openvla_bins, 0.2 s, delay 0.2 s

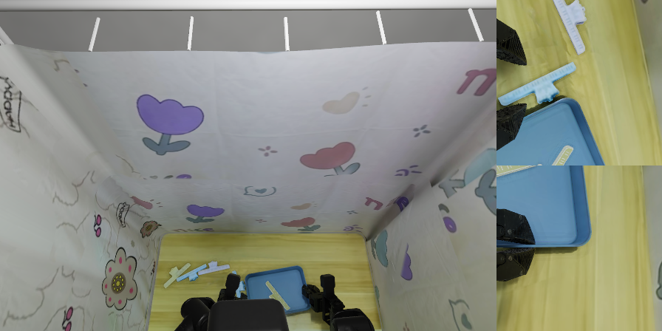R 254 536 1331, -27 -3 96, 96 -3 27, 2. L -56 537 1271, 11 10 99, 97 22 -13, 50. Camera 1446, -1 -50 -87

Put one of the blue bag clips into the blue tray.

128 128 128 128 128 128 0 107 123 131 129 118 111 139
